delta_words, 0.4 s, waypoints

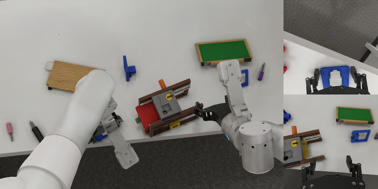R 179 924 363, -15 75 65, 97 -1 23, 69. L -101 1047 329, 0 100 1, -82 0 -57, 70. Camera 1060, 0 92 39, 100 0 0

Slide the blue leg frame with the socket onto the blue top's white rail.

R right 0 tipaway 0 close 1 L up 20 tipaway 0 open 1
